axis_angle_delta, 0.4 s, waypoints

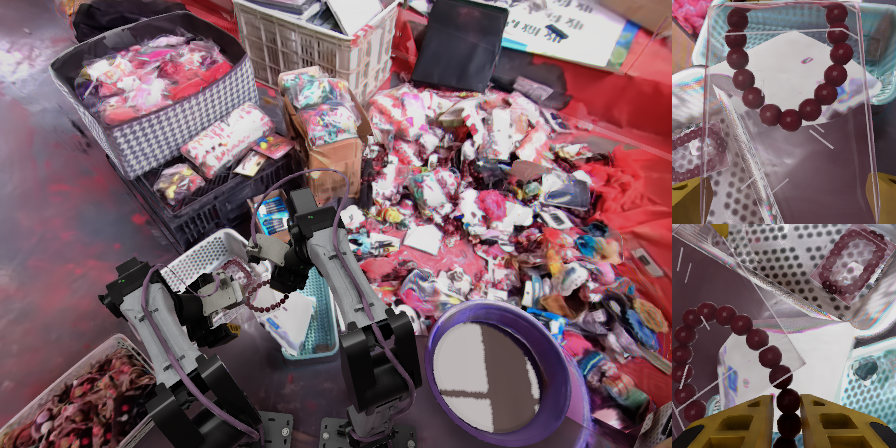R 265 87 181, -6 50 -86, 99 -8 -12, 13. L 196 179 167, 38 -51 -77, -88 -47 -12, 79. Camera -100 -50 936, 57 3 -82, 9 -100 2

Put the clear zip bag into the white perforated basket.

right position: 0.1 -0.1 0.1; rotation: -0.29 -0.96 -0.02 0.5; gripper: 2.4
left position: 0.0 0.0 0.0; gripper: 7.3
